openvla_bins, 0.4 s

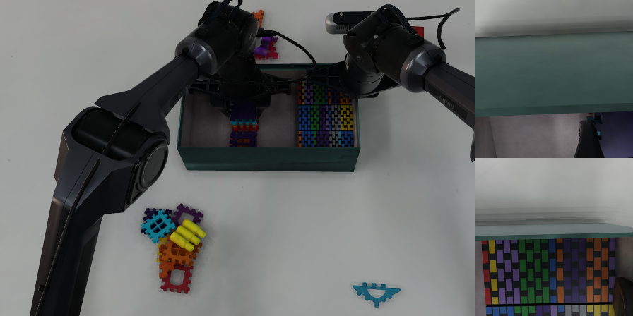R 195 -111 884, 9 17 98, 100 1 -10, 2. L 10 -87 926, 8 40 91, 100 2 -10, 47. Camera 856, -8 -40 -91

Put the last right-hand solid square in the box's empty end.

128 128 128 128 128 128 0 128 129 129 128 129 128 147
